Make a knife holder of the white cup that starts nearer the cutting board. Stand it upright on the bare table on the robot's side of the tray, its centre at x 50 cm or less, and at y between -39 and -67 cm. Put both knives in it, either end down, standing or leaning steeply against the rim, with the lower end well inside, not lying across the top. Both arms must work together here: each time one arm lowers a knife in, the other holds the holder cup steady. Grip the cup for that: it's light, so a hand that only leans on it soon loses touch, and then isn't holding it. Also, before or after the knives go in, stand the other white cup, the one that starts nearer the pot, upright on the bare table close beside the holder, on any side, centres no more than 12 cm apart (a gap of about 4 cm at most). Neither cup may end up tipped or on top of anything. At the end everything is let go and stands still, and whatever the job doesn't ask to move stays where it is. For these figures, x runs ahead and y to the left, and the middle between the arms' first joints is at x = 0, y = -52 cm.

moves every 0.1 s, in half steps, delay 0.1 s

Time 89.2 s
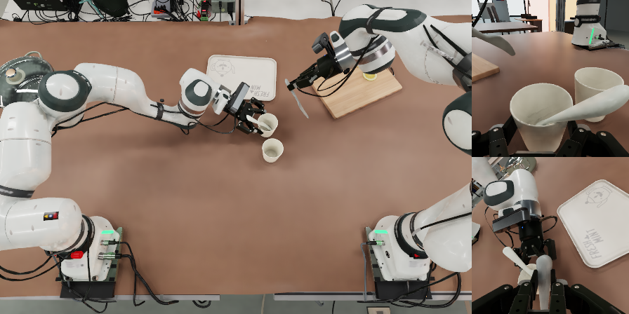C569 R542713396423563492531549582020e612600308 L527747374584537461458500409071e378666353

R421428434542478543490e525474459 L497506500
R428428437543482541490e526476461 L497506500
R436430441541484539490e526478461 L497506500
R443434443542488536490e525478464 L497506500
R449434448541490535490e524480465 L497506500
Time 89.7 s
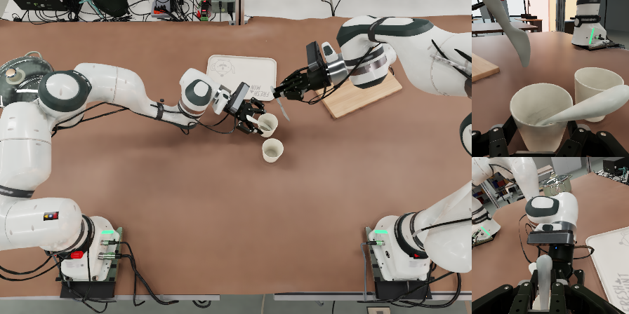C569 R528705384412547493508530595020e614596302 L527747374584537461458500409071e378666353

R454438452539492533490e524482465 L497506500
R461440457537494530490e523484468 L497506500
R465442463535496527490e523484470 L497506500
R472446469531498525490e521486472 L497506500
R475448474527500522490e521486474 L497506500
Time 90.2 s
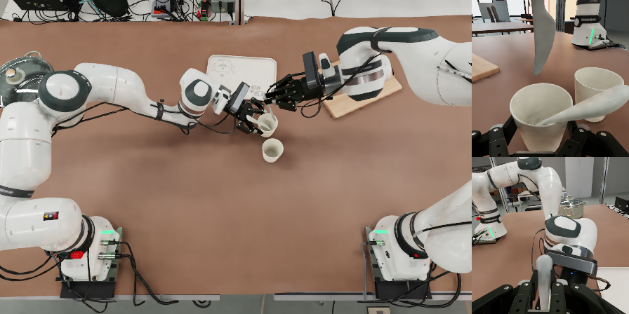C569 R519699375407535495498508600020e616594298 L527747374584537461458500409071e378666353

R482452479524502519490e519488476 L497506500
R485456484522502519490e519490478 L497506500
R489460488518504517490e516490481 L497506500
R492464493512504513490e514492485 L497506500
R494466499508504511490e513494488 L497506500
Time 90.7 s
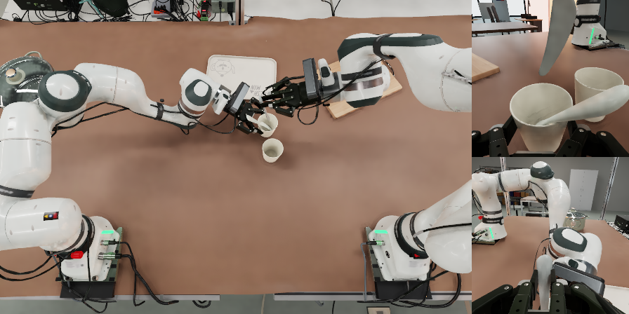C569 R516696370404530497496495600020e617593295 L527747374584537461458500409071e378666353

R495468504506504511490 L497506500
R496468505506506511490 L497506500
R498470507504506509490 L497506500
R498472507504506509490 L497506500
R501476504503504508490 L497506500
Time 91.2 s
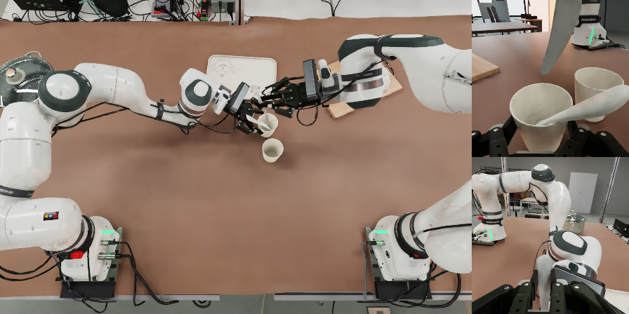C569 R516695370404528498496493600020e618593294 L527747374584537461458500409071e378666353

R502482503502502506490 L497506500
R504490502 L497506500
R501496502 L497506500
L497506500
R497504500 L497506500
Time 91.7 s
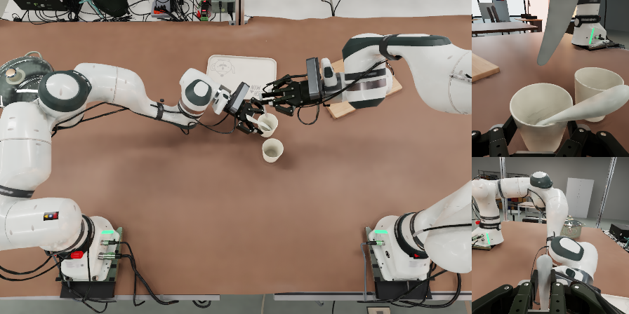C569 R516692370403525500498492600020e619592293 L527747374584537461458500409071e378666353

R497504500 L497506500
R498504501 L497506500
R500504503 L497506500
R500504503 L497506500
R500504503 L497506500
R500504503 L497506500
R500504503 L497506500
R507524502 L497506500
R514544502 L497506500
R520570503 L497506500
R524588505 L497506500
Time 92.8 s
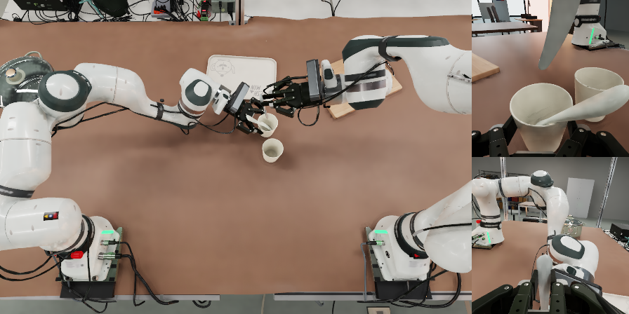C569 R517694370403525500498492600020e618593295 L527748374584537461458500409071e378666353

R522598506 L497506500
R520602510 L497506500
R513592510 L497506500
R508580511 L497506500
R502562513 L497506500
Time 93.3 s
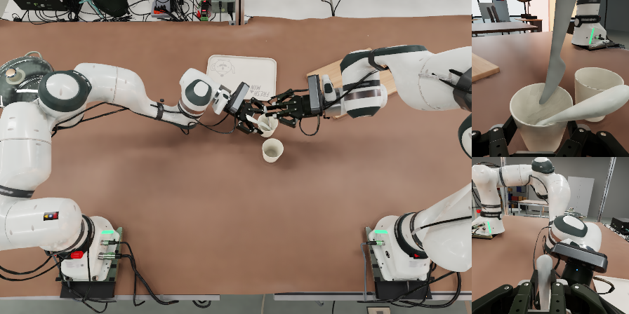C569 R522711369403525500498492600020e612597303 L527748374584537461458500409071e378666353

R496550515 L499506498
R495530516 L499506498
R494518515 L497506500
R494510515502500499520 L497506500
R495506514502500499520 L497506500
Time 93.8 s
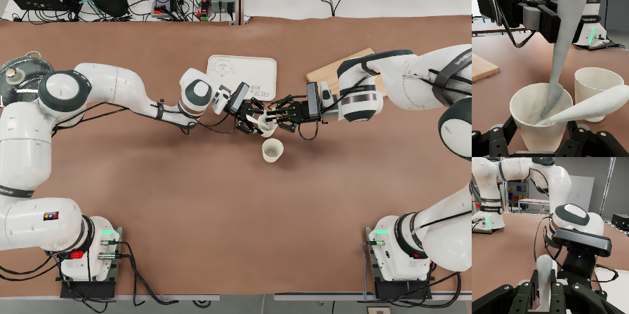C569 R522718369403525500498493600020e608601308 L527748374584537461458500409071e378666353

R495506514502500499520 L499506498
R496506511500500500512 L497506500
R517500510 L499506498
R540496507 L499506498
R561476502 L499506498501500502518e509486498
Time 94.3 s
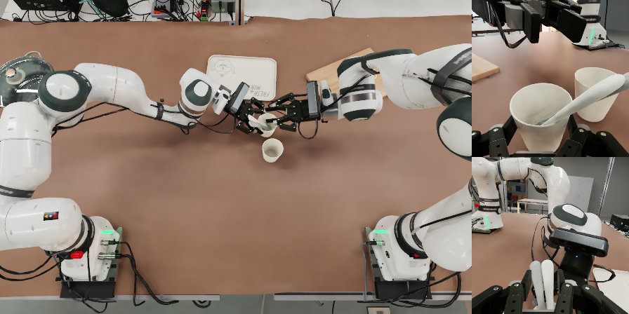C569 R523718371403524501499492600040e609601308 L527748374584537461458500409071e378666353

R575458494 L499506498501500502518e509484498
R577446483 L499506498501500502518
R566420475 L500500497501500502512
R555402469496496498500 L506482495
R539412466496496498500 L508474497
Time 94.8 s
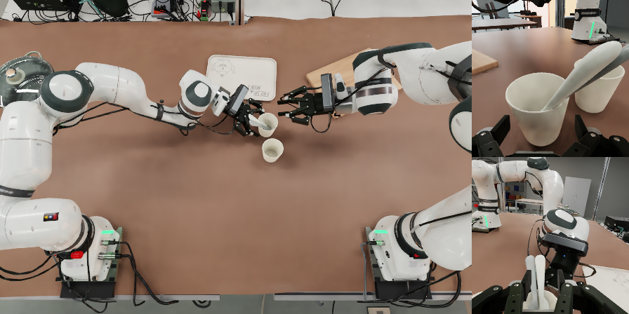C569 R533713375403524502500490600040e614598306 L525751375584539461458500409089e379665352

R532422466495496496500 L486468505
R528438467495498496500 L464466515
R523460468494498495500 L444466519
R520478470494498495500 L434468515
R519490471495498494500 L433470507495502496500
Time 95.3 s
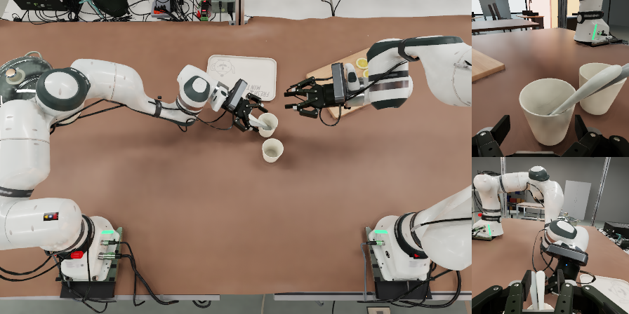C569 R536700375403523502500490599040e621593298 L523747379584539463459502409089e378662352

R515496474495498494500 L442474499493502498500
R516498475495496494500 L452476493495502496500
R514496475496496495500 L469480485
R513492480 L475482484
R509490488 L478482484
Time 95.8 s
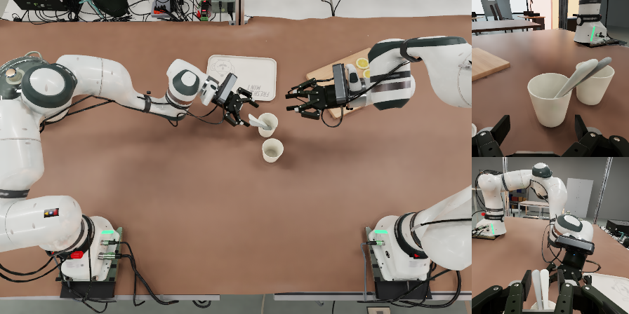C569 R538701372403524500498491600040e622593297 L515744382584539463459501409089e371659352

R507494492 L475482486
R502498496 L472480489
L468478491
R498504501 L472480489
R498504504 L478482487
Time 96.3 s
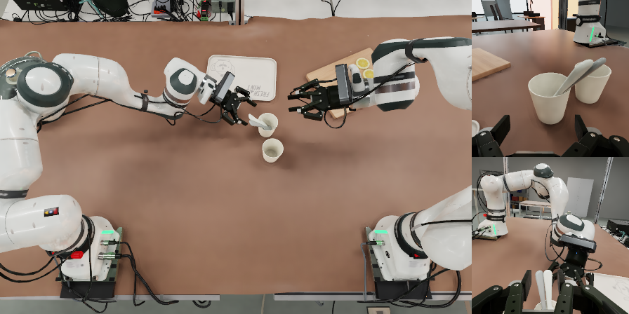C569 R539699371403525500498492600040e624592295 L513743383584539463459501409089e370658352

R498504504 L482486483
R498504504 L487486482
R498504504 L488488481
R498504504 L488488484
R498504504 L488488487
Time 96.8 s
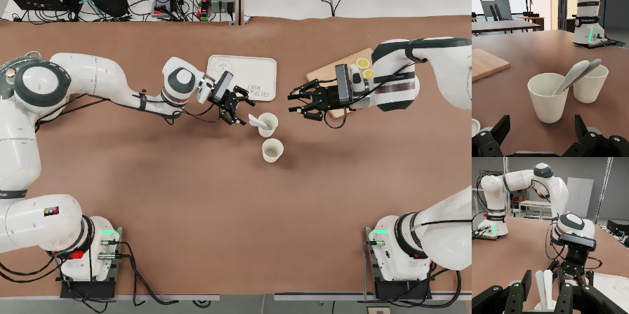C569 R539699371403525500498492600040e624592295 L512742383584538462459501409089e368657352

R498504504 L491492492
R498504504 L495496496
R498504504
R498504504
R498502504 L506502501
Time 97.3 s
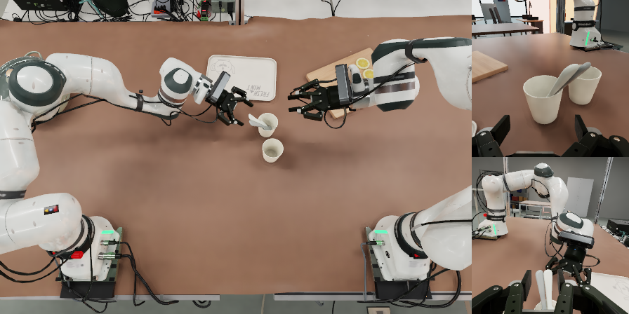C569 R539699371403525500498492600040e624592295 L510741381585537461458500409089e366657352

R498500504 L504502502
R498500504 L504502502
L504504502
L504504502
L504504502
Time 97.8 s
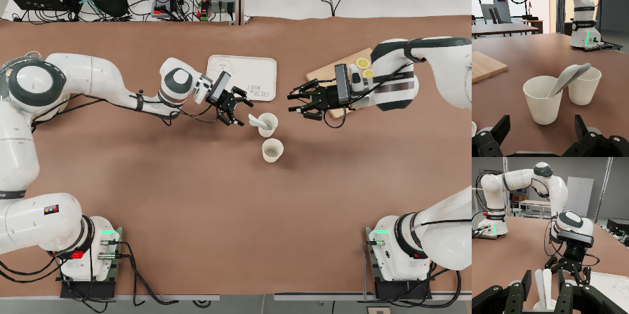C569 R539700371403525500498492600040e624592295 L510741381585536461458500409089e366657352

L504504502
L502504503
L502504503
L501504504
L501504504
L501504504
L501504504
L501504504
L501502504
hold
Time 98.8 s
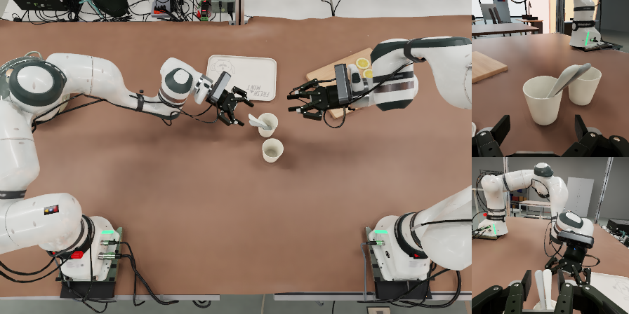C569 R538700371403525500498492600040e624592295 L510741381585537461458500409089e366657352

hold
hold
hold
hold
hold
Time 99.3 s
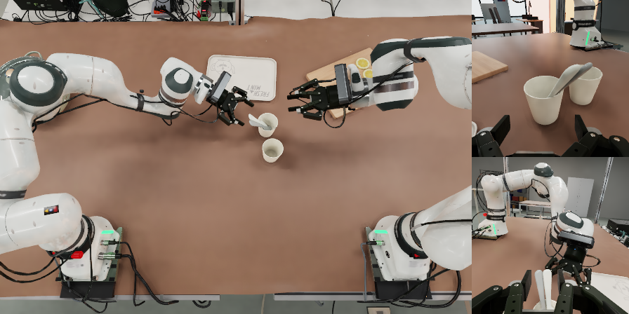C569 R538700371403525500498492600040e624592295 L510741382585537461458500409089e366657352

done
